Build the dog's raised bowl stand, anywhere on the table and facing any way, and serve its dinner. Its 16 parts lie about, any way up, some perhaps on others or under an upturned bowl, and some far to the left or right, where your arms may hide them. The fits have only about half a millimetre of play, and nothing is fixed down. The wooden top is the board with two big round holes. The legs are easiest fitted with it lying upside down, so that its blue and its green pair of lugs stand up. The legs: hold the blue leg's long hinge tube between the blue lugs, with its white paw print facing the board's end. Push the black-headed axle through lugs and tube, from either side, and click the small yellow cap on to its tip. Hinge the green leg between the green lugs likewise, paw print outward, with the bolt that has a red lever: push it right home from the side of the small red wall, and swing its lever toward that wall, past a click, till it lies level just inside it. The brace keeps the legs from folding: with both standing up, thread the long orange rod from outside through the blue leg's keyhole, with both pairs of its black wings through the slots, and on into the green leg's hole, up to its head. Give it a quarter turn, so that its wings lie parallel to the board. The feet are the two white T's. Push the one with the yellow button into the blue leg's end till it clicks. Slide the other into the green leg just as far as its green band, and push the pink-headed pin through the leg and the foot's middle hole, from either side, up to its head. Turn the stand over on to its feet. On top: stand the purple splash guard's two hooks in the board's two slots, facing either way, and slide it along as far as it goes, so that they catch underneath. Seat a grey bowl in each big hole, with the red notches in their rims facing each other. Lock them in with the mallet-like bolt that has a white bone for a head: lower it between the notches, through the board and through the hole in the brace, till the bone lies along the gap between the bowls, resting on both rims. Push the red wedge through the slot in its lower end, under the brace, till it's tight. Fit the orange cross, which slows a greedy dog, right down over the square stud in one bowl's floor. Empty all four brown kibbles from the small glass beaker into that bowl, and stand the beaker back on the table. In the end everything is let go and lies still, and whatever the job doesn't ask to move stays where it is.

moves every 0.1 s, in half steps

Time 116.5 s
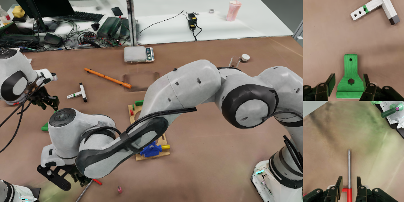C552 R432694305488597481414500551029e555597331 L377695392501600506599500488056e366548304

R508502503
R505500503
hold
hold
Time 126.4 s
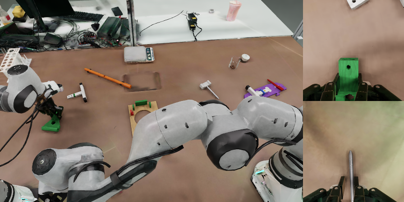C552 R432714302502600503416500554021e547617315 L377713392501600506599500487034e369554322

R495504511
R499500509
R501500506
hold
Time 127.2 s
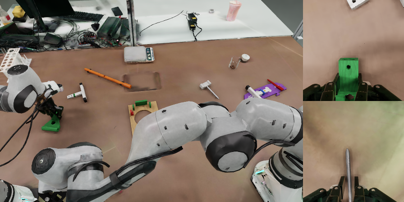C552 R432714303502600504416500555021e547619315 L377713392501600506599500487034e369554322

hold
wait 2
R500500500498498499479
R500500500498498499479
R498500499498498499480
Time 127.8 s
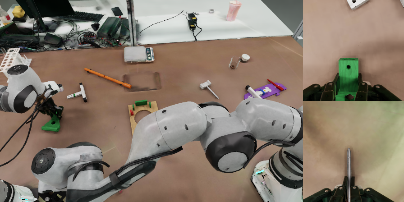C552 R432714304503600504416500555008e547619315 L377713392501600506599500487034e369554322

R499500497498500499493
R499500497500500500493
R501500496499500502493
hold
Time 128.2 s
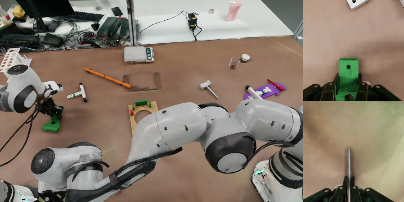C552 R432714304503600504416500555007e547620315 L377713392501600506599500487034e369554322

hold
hold
hold
hold
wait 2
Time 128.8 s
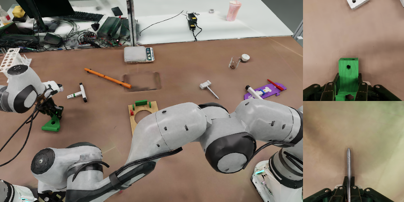C552 R432714303502600504416500554007e547620315 L377713392501600506599500487034e369554322

hold
R504502501
R505502503
R505502503
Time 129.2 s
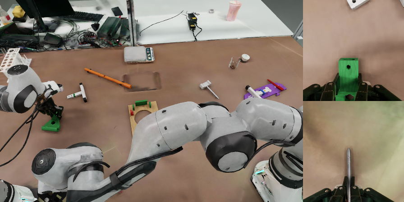C552 R432714303501600504416499554007e547619315 L377713392501600506599500487034e369554322

R505502503
R503502502
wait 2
R502472501 L500472500
R502446501 L500444500
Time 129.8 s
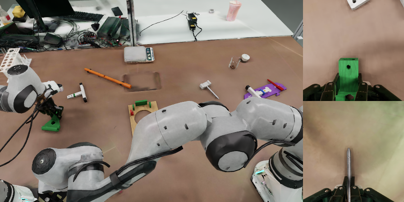C552 R432714303502600504416499554008e547618315 L377713392501600506599500487034e369554321

R524408507503492488493 L518418491500514500490
R546374511507482478493 L538394479500530500490
R565378514510474473493 L557400468500542500490
R573394517510470473493 L569416457500546500490
